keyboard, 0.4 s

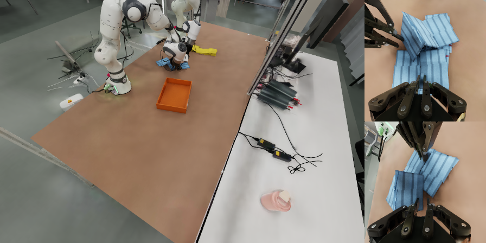R -35 850 1243, -16 85 50, 78 42 -46, 27. L 48 848 1372, -32 94 -13, -38 0 92, 12. Camera 877, 4 81 58, 100 -5 0

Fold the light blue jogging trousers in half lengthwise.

R> a2 f3 z3 L> x11
